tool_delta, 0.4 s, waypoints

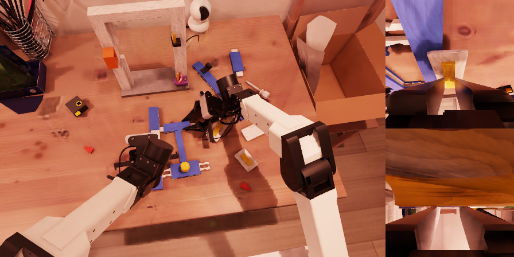R -18 731 337, -86 50 -13, 15 -1 -99, 27. L -139 715 239, -20 76 61, -98 -11 -19, 15. Camera 752, 0 91 40, 100 0 0

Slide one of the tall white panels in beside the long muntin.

R504502506500502501473 L496467493513499499485
